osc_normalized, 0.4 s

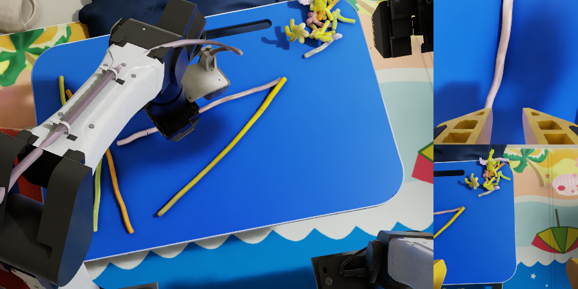R 269 -271 303, 47 -1 -89, 1 -100 1, 94. L 288 60 54, -2 1 -100, -89 -46 1, 23. Camera 5 2 847, 28 -1 -96, -15 -99 -4

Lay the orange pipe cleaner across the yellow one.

[0.000, 0.000, 0.000, 0.000, 0.000, 0.000, -1.00, -0.135, 0.177, 0.045, -0.007, 0.006, 0.446, 0.50]
